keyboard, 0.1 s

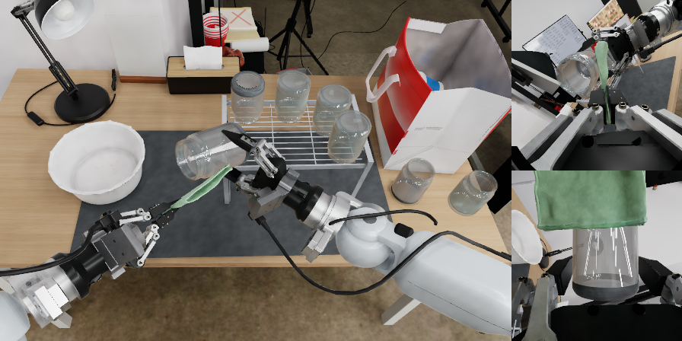R -40 527 426, -86 -20 48, 26 -96 7, 75. L -101 535 316, 67 16 72, 53 57 -62, 6. Camera 857, 3 81 58, 100 -4 0

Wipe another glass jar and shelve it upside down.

R> a1 f3 w1 i3 e1 j1 x41 L> s1 k6 q1 l6 x6
